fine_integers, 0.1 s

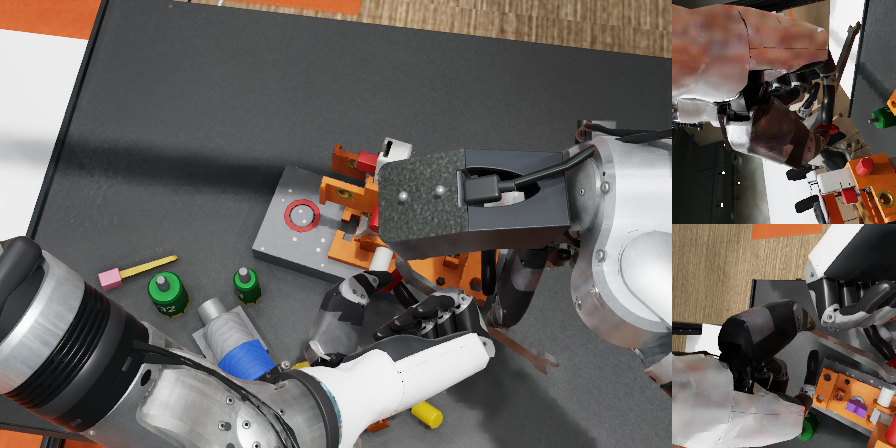R 300 -116 187, -47 10 -88, 88 12 -46, 25, tips 11 84 182, 0 125 182, -11 82 116, -28 85 117, -46 87 119. L 307 -44 190, 92 8 -39, 15 84 53, 4, tips 6 -91 180, -4 -114 176, -16 -84 118, -33 -83 117, -51 -87 118. Camera 93 -33 765, 40 6 -91, 14 -99 0
30035,-11634,18732,-18070,-19922,3456,2532,1051,8434,18245,-25,12465,18214,-1069,8224,11621,-2805,8462,11691,-4596,8692,11882,30700,-4412,19038,5184,19326,4479,410,597,-9104,17982,-400,-11424,17569,-1565,-8355,11806,-3297,-8312,11656,-5077,-8673,11769

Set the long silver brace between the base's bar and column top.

30552,-11641,18401,-18376,-20130,3363,2575,1050,8462,18237,-25,12438,18207,-1069,8224,11621,-2805,8462,11690,-4596,8692,11882,30716,-4419,19060,5175,19345,4471,0,598,-9061,18003,-400,-11437,17576,-1563,-8358,11792,-3297,-8312,11655,-5077,-8674,11768
